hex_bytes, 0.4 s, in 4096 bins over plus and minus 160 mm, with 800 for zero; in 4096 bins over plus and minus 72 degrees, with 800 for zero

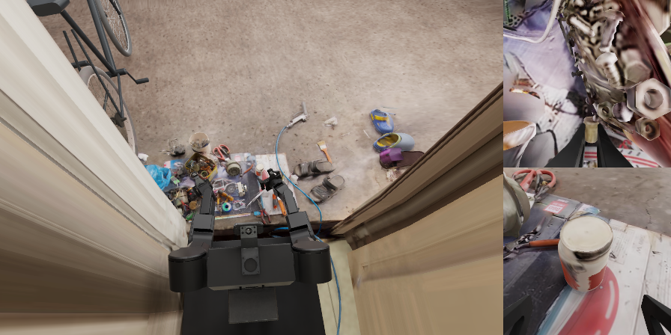R 88 1386 720, -48 44 76, 84 0 53, 89. L -297 1424 667, -31 82 48, 82 -2 57, 10. Camera 1438, 0 87 49, 100 0 0

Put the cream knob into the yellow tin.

80080080080080080019C8157E06D88057FE7F9FFF
